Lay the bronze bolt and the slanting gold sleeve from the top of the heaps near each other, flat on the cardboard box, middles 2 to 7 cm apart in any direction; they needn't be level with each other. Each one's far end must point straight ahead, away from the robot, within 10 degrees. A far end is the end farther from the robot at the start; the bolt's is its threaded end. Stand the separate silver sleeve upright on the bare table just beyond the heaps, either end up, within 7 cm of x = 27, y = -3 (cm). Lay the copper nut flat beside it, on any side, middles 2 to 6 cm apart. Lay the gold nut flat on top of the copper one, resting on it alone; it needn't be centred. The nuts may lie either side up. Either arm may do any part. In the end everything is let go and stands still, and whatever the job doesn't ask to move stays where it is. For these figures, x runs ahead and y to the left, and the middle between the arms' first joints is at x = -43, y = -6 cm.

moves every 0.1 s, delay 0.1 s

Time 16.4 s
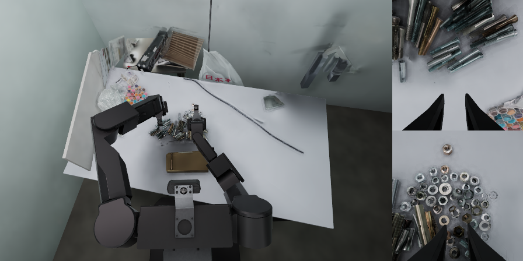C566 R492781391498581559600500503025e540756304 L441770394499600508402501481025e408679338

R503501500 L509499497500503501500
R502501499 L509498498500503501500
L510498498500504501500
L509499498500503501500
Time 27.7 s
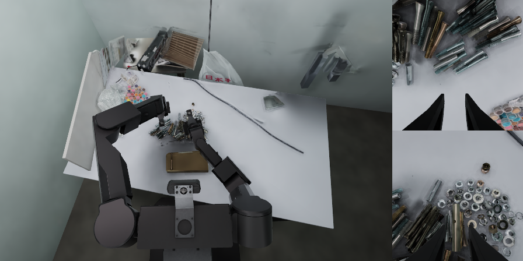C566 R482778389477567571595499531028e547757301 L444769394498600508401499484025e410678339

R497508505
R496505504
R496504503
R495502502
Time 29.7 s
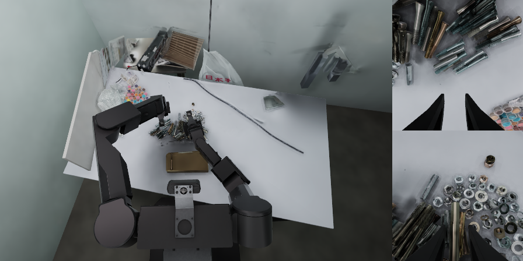C566 R482783390477567570595499532028e546757302 L444769394498600508401499484025e410678339

hold
R498499500
R497499499
R497499499500499501495
R499500500501499500495
R501500500501500500492
R502501500500500499492
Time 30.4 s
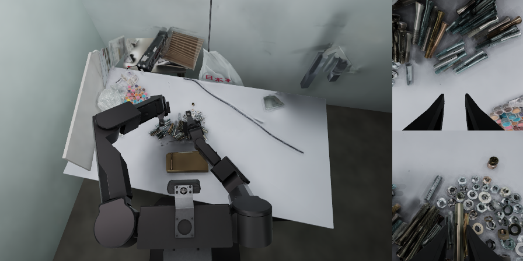C566 R481783390476567570595500533021e546757302 L444769394498600508401499484025e410678339

R502501499500500499492
R502500500500500500493
R501500500500500500495
R501501500500500500495
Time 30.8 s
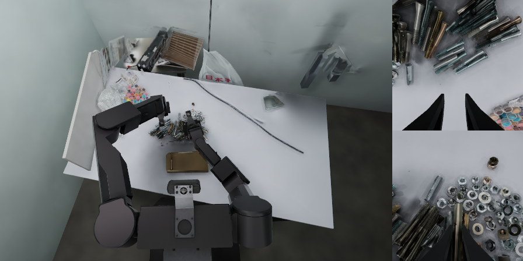C566 R480783390476567570595500533011e546757302 L444769394498600508401499484025e410678339

R501501500500500500495
R501500500500500500495
R501495500500500500506
R502490500
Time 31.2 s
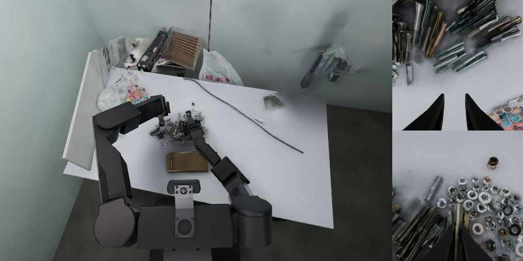C566 R481783390476567570595500533011e546757302 L444769394498600508401499484025e410678339

R502478501
R502467503
R500452495504501500500
R497445483504503500500 Le496505499
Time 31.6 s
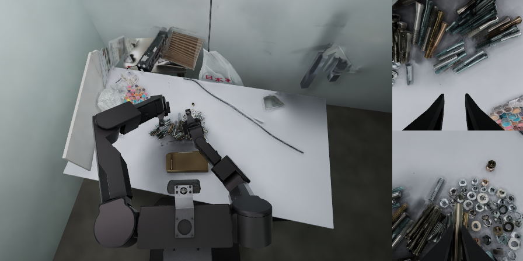C566 R481777389477569568595500532011e546757302 L444769394498600508401499484025e410678339

R488461460505504502500 Le496505499
R482482442505505503500 L504502499
R478503427501505503500 L500506496
R475503427501505503500 L498504498
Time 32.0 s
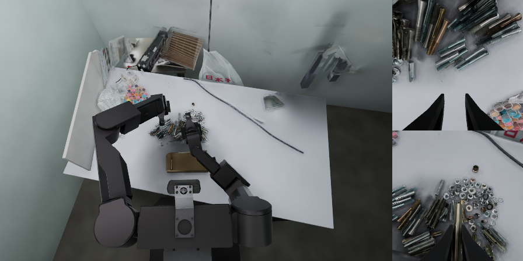C566 R482765374487565574598497520011e545760296 L444768394498600509401499484025e410678339

R476495431502505503500 L505504501502502500500
R478495432502506503500 L512504504504504500500
R479500434501506504500e470517442 L530509506506508500500
R480502437500505504500e469513437 L545512510509512500500
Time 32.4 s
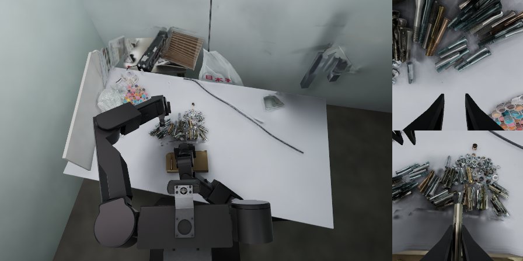C566 R476765347496562578600496508011e537768278 L445770395498599513401499487025e411680339

R486509452497504503500 L555514509509514500500
R489516466494502502500 L547513509508511500500
R495516486496501500500 L524516509506505500500
R495518493495500501500 L510520508503501501500
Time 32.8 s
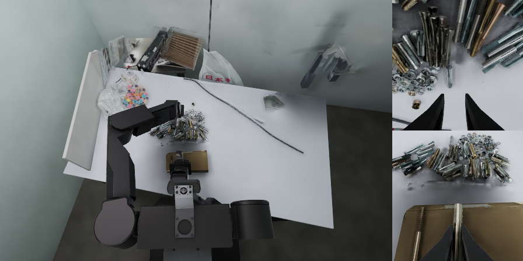C566 R473768331499564576600499502011e530771260 L464776398502597524400501505025e421686341

R496518497496500500500e498500493 L502518506
R499514498 L501513505
R499510497 L501504505
R500505499 L500501504
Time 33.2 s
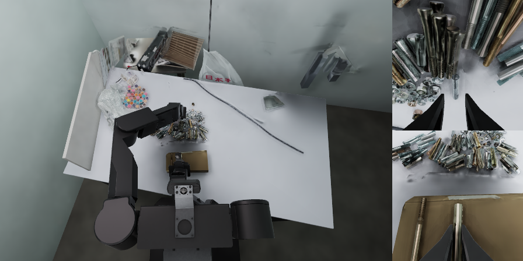C566 R471773329498567575600500503011e530771258 L465782399502597524400501505025e424690341

R501503500 L501500504
R501503500 L501500503
R501503500 L501500503
R501503500 L502500501
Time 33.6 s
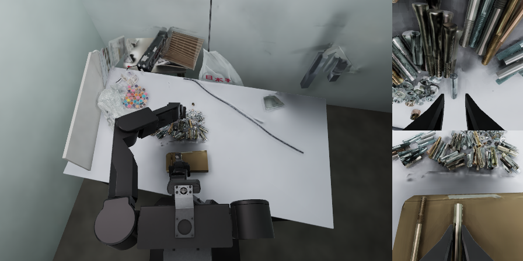C566 R471773329498567575600500503011e530771258 L465782400501597525400500505025e425691341

R500503499
R500502499
R499502499
hold
hold
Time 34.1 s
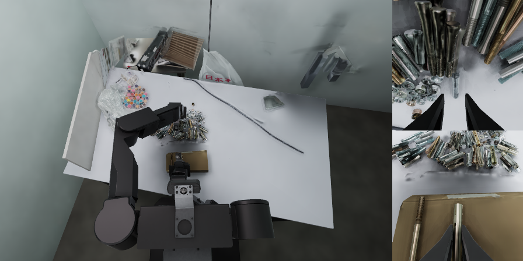C566 R471773329498567574600500503011e530771258 L466782400501597526400500505025e425691341

hold
hold
R500500500500500500522
R500500500500499500522
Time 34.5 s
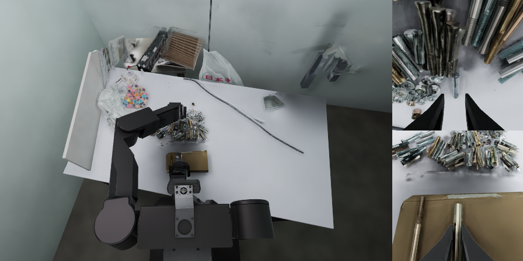C566 R471774329498567574600500503014e529771258 L466782400501597526400500505025e425691341

R501499500500500500514
R501498501
R501498501
R501498501
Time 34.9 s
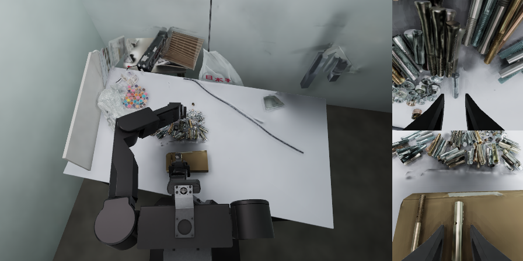C566 R471774329498568574600500503031e529771258 L466782400501597526400500505025e425691341

R501498501
R501493501 L498504500
R501488501 L498509500
R504477508504500501500 L497511499
R508467514507500502500 L498510499
R526464518508500502500 L500507500
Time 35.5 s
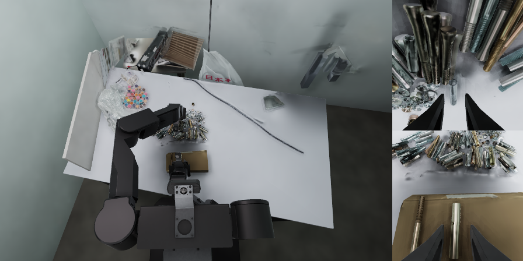C566 R472770330499567574600498503031e530771258 L465785400501597525400500505025e425693341

R542467517508500501500 L500506501
R548478511507501500500e535500495 L500507500
R541486506505501501500e528500487 L499507500
R526493499 L499504500
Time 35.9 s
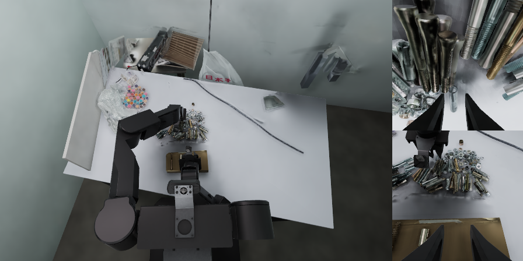C566 R486761336499560580600498503031e540771262 L465788400501597525400500505025e426694341

R519494500
R509497501
R503497501e500500495
R500498500e498500495
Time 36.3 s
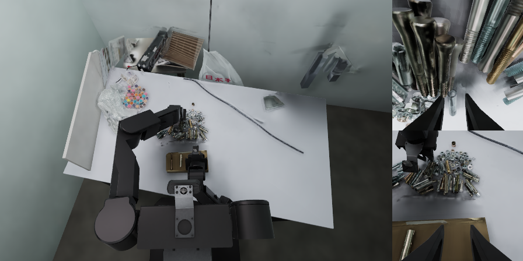C566 R492759336499560580600499502031e544771259 L465788400501597525400500505025e426695341

R501499498
R498498499
R498497499
R498498499
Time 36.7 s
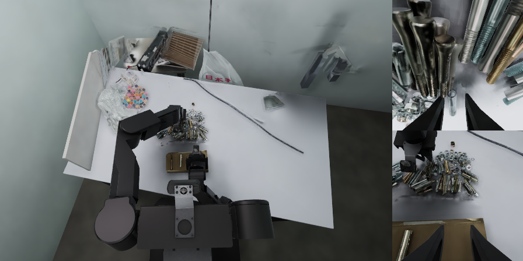C566 R493759336499560580600499502031e544771259 L465788400501597525400500505025e427695341

hold
hold
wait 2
L500500500500500500495
L500500500500500500495
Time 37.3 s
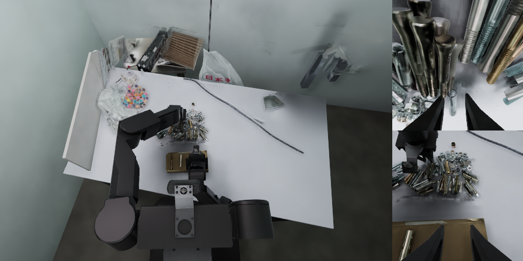C566 R493759336499559580600499502031e544771259 L465788400501597525400500505023e427695341

L500500500500500500492
L500500500500500500492
L500500500500500500493
L500500500500500500495
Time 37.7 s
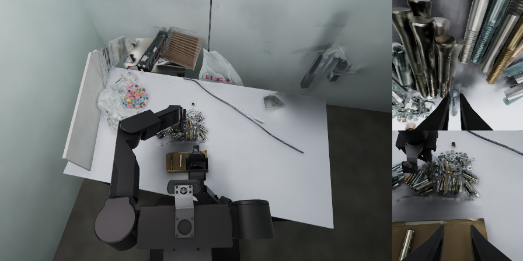C566 R493759336499560580600499502031e544771258 L465788400501597525400500505011e427695341

L501500500500500500495
L500500500500500500495
L500500500500500500495
L500500500500500500506
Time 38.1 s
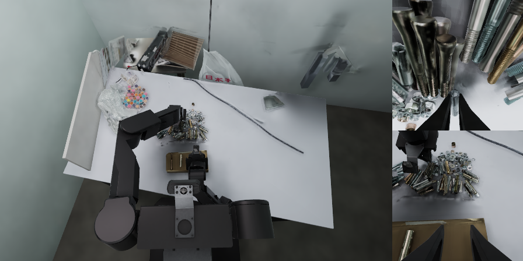C566 R493759336499560580600499502031e544771258 L465788400501597525400500505009e427695341

L500495500
L499489500
L499478499
L501467499
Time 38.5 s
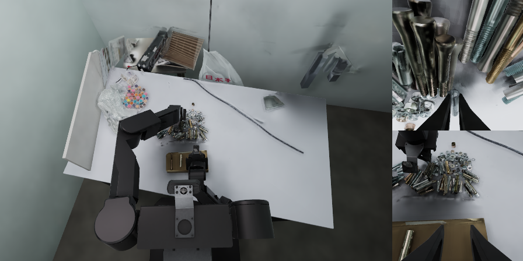C566 R493759336499560580600499502031e544771258 L465787399500597525400499504009e426694341

L490463496490487498500
L480465489479473496500
L483473500481464491500
L485478511484458488500
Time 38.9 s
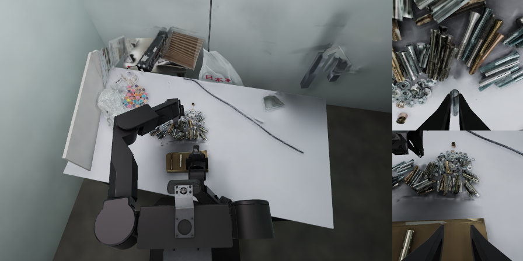C566 R493759336499560580600499502031e544771258 L461777394499600504402500480009e425687341

L489486514487456485500
L495492513490455483500
L496498510489454482500
L495499510488454482500
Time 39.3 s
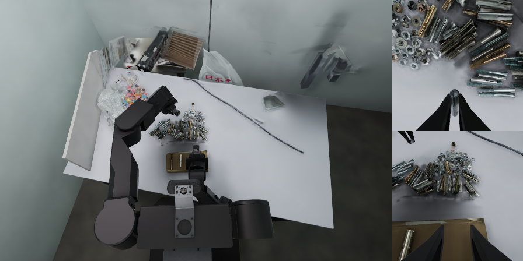C566 R493759336499560580600499502031e544771258 L457770398521597493434509426009e425689341

L498497512489453482500
L499497512489453481500
L504498513492459478500
L504500514496464476500
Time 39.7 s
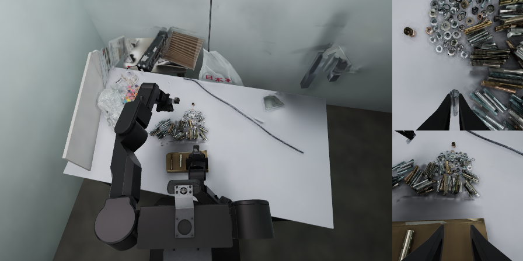C566 R493759336499560580600499502031e544771258 L458769403544590503493506400009e420697339

L505502519503468475500
L515502523510473474500
L529496524514476475500
L535490526515476476500
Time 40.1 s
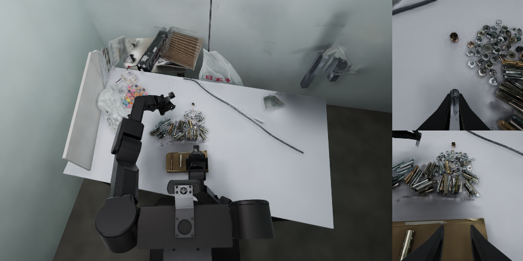C566 R493759336499560580600499502031e544771258 L460774412562571534542506409009e409720328

L538490524514477476500
L538493522513478476500
L530499516510483481500
L520507511506487487500
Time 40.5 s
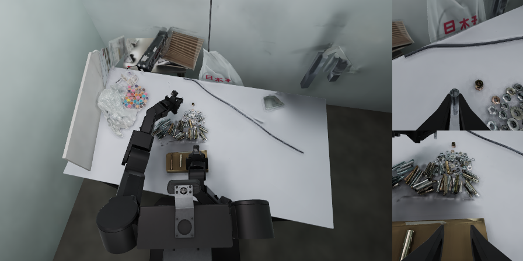C566 R493759336499560580600499502032e544771258 L473772423562540567572505431009e416735321

L505516507502492493500
L498524501498498498500
L493521501
L495511504
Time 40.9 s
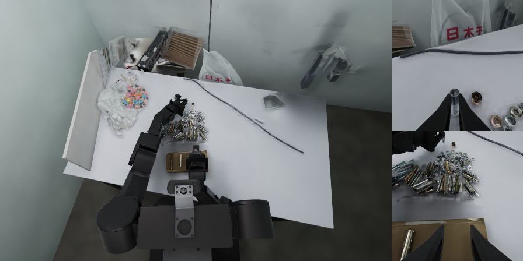C566 R493759336499560580600499502032e544771258 L476779425559532574578500437009e423736322

L501502505
L502504502
L500504500
L499503500
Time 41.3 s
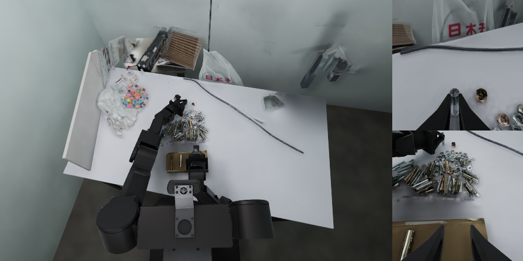C566 R493759336499560580600499502032e544771258 L476781426559531574578501438009e424734324

L498503500
L498503499
L498503499
hold
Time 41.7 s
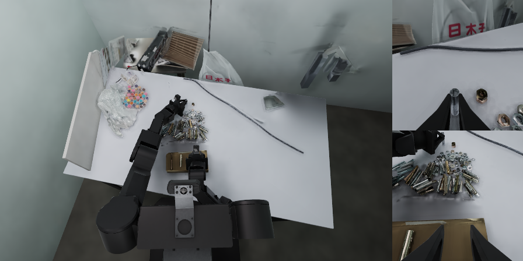C566 R493759336499560580600499502032e544771258 L476781426559531574578501437009e424733325

hold
L498501500
L498501500
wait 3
L500501500500500500537
L500501500500500500537
L500499501500500499525
L501497501501500499506
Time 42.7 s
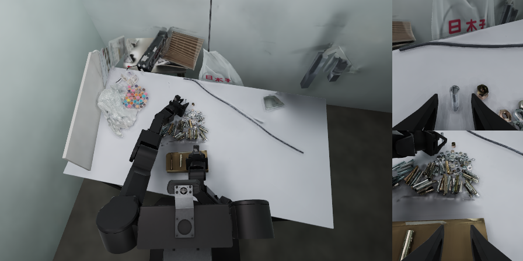C566 R493759336499560580600499502032e544771258 L476782425559533574578501437042e424733325

L500497501
L501497501
L501496502
L498495498
L495493494
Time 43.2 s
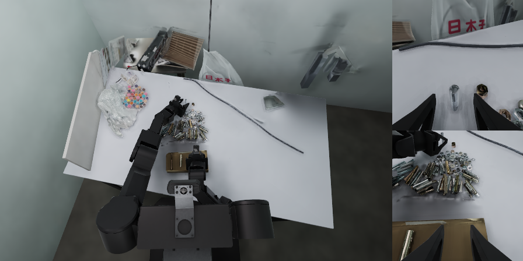C566 R493759336499560580600499502032e544771258 L476782425559534573578501437045e424734324

L492487490
L484489488
L481478487502499498500
L483466486503499498500
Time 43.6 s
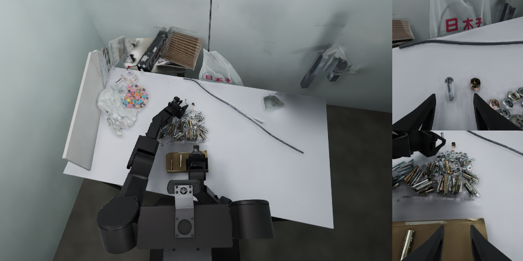C566 R493759336499560580600499502032e544771258 L474780421559535573577500437045e419741317

L485461486504499498500
L486464487504500498500
L489474491504500498500
L490483495503499499500
